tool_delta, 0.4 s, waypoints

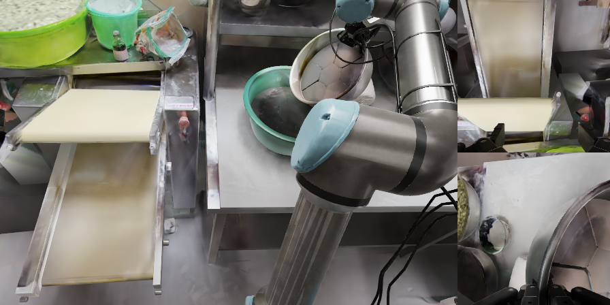R 452 501 775, 48 87 11, -85 49 -21, 8. L -398 440 342, -5 88 48, -100 -1 -9, 87. Camera 875, 9 81 58, 99 -11 0

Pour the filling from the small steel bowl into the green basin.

R491483502508499499492
